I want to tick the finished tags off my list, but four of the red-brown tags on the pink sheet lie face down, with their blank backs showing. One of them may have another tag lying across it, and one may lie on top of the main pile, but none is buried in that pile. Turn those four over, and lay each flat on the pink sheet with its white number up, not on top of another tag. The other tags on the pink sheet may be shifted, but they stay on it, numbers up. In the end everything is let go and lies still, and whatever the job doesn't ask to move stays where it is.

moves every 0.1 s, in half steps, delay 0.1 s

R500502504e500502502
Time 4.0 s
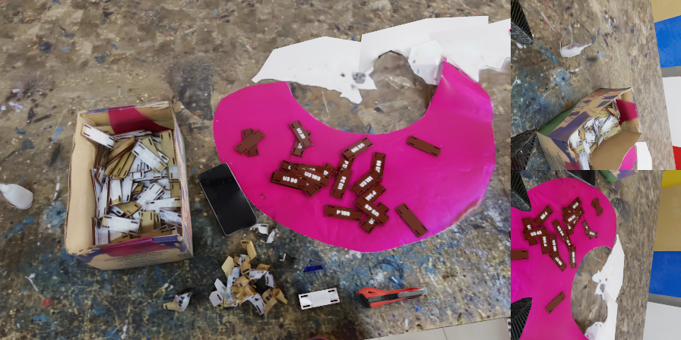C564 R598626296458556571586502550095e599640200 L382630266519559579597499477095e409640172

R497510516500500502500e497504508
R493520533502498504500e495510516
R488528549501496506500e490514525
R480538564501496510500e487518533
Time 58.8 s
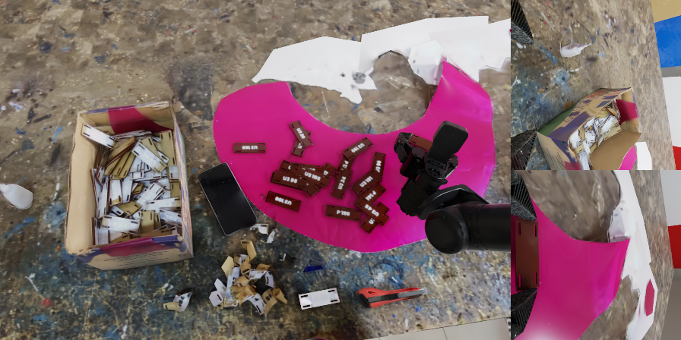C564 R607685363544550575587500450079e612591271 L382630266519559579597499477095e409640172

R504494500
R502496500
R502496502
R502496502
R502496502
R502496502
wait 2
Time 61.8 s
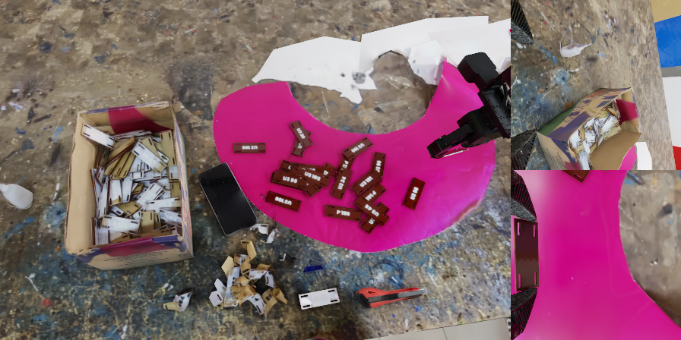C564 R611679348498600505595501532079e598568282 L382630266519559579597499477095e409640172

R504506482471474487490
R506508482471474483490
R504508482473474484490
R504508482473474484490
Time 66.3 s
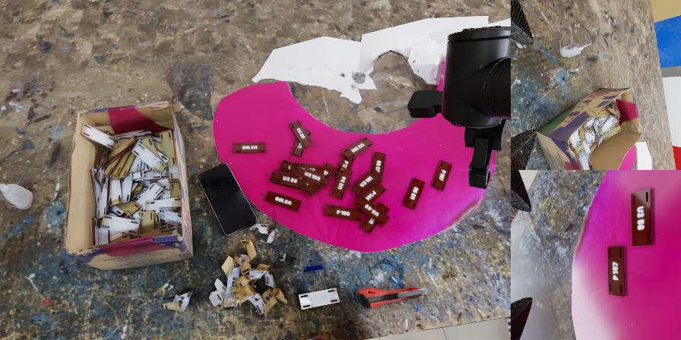C564 R620662326544586474551500586095e594557282 L382630266519559579597499477095e409640172

hold
hold
hold
hold
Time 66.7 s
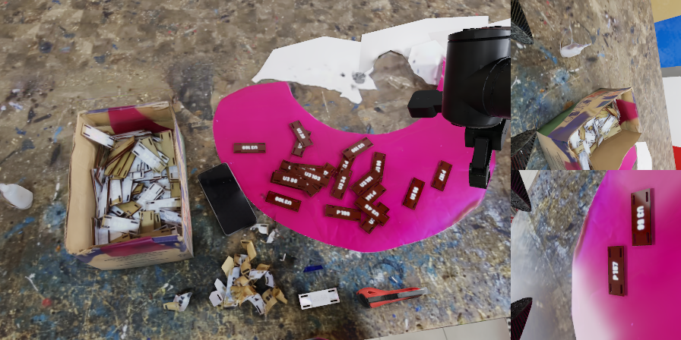C564 R620662326544586474551500586095e594557282 L382630266519559579597499477095e409640172

hold
hold
hold
hold
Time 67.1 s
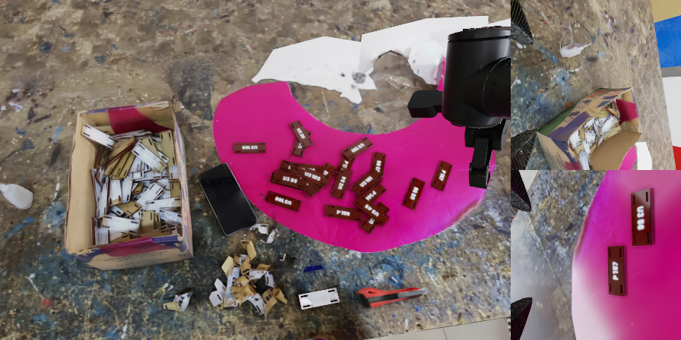C564 R620662326544586474551500586095e594557282 L382630266519559579597499477095e409640172

done
